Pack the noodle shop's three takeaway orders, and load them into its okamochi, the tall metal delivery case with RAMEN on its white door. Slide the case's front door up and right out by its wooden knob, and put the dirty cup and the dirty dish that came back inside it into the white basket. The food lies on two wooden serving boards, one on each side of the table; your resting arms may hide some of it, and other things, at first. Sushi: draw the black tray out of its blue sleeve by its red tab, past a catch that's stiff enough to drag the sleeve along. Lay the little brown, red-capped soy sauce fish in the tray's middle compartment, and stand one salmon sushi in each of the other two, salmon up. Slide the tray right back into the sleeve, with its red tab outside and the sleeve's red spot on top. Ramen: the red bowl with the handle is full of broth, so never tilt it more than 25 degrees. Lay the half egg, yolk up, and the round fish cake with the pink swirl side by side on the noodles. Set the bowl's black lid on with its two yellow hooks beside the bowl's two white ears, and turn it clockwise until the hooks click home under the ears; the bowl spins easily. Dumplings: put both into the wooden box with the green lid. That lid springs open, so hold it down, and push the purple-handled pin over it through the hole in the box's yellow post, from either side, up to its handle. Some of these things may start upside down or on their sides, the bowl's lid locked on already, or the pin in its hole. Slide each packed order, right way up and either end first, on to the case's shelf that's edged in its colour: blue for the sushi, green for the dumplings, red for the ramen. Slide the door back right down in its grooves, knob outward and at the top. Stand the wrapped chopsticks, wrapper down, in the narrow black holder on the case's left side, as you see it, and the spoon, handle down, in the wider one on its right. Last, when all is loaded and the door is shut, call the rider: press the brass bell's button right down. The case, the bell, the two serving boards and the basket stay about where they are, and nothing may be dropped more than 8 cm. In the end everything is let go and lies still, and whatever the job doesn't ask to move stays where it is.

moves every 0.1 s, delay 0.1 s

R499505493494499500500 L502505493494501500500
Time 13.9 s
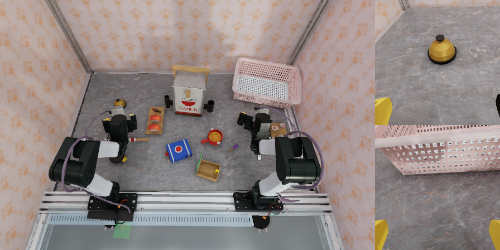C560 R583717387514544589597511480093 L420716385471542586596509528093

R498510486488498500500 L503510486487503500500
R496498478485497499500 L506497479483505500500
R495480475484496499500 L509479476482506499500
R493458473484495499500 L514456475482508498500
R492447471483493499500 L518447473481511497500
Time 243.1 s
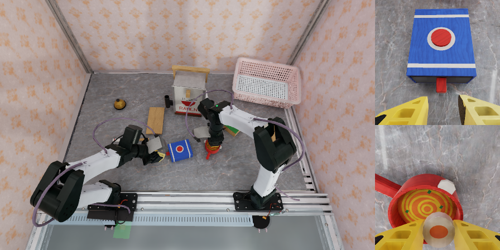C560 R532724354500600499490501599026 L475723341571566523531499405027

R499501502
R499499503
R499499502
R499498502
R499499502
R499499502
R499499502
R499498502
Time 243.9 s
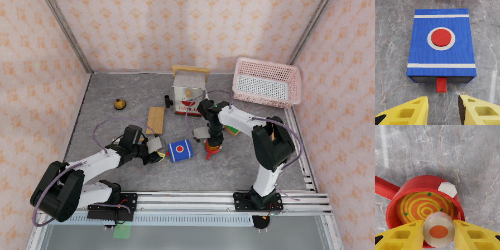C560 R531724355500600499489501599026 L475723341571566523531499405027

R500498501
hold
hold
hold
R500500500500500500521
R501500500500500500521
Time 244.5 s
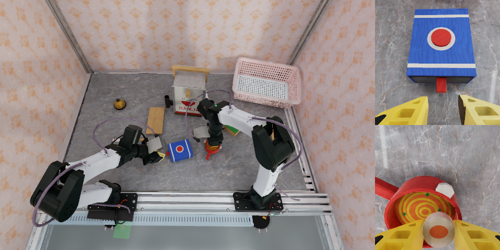C560 R531724355500600499489501599033 L475723341571566523531499405027

R501500500500500500513
hold
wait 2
R503494497499500499500
R505488493498500498500
R503475494
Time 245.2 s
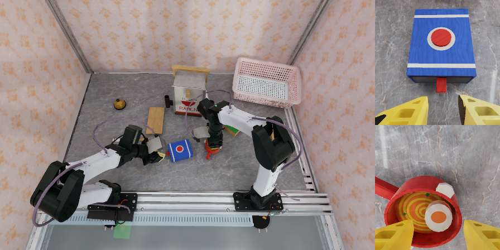C560 R531724355500600500489500599046 L475723341571566523531499405027

R502464494498499499500
R516465500499502500500
R532472502499505500500
R534481498498505499500
R540487501498507499500
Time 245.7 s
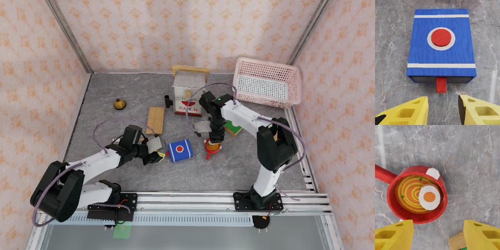C560 R535715359498600502492498600046 L475723341571566523531499405027

R541492500498507499500
R545495501498508499500
R550497501497510499500
R550498499497510499500
R549499499497509500500
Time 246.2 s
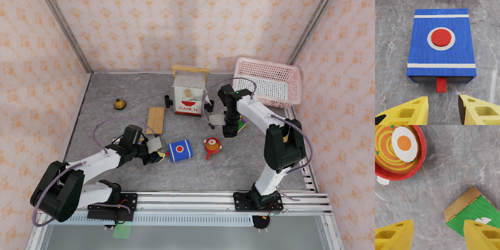C560 R551713365499600502505498600046 L475723341571566523531499405027

R534499494497506500500
R532498495497506500500
R534498496497507500500
R542498499497509500500
R533498497497507500500
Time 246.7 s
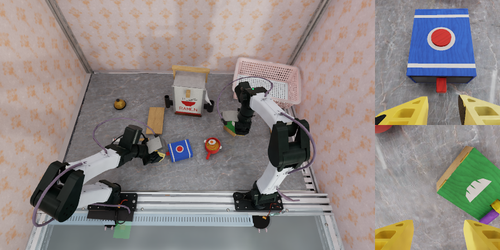C560 R566714367499600502516498599046 L475723341571566523531499405027

R531498498497507501500
R532498500497507501500
R540499504497509501500
R546501505496511501500
R544503503495510501500
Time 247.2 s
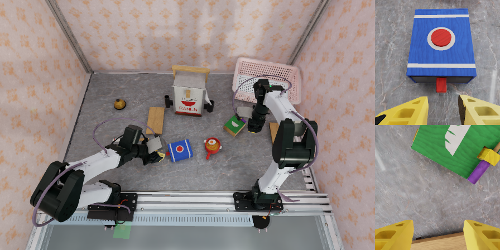C560 R582713371500600504529496596046 L475723341571566523531499405027

R541503502495510501500
R541502501495510502500
R541502502494511502500
R541502501494511502500
R540502501494511503500
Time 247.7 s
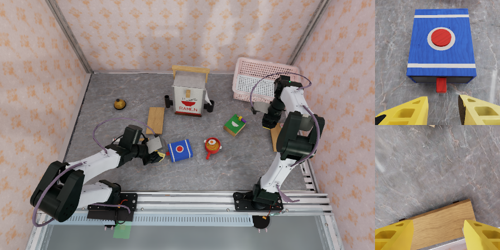C560 R600713377501600504543496590046 L475723341571566523531499405027

R539502500495510503500
R539502501495510503500
R527502498495508503500
R522506498495507503500
R517508496495506503500
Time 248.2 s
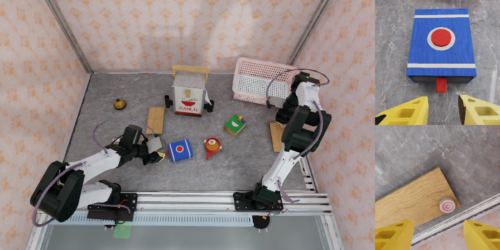C560 R615713381502600504554495584046 L475723341571566523531499405027

R518510497496506503500
R518510496496506503500
R515508496497506503500
R509506496497504503500
R504508494497503503500
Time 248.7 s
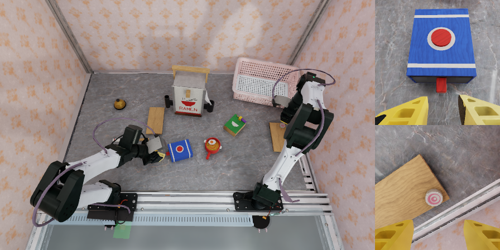C560 R622715383502600504558495581046 L475723341571566523531499405027

R502511493496503503500
R501513492496502503500
R501516492496503503500
R502517492496503503500
R502517492496503503500
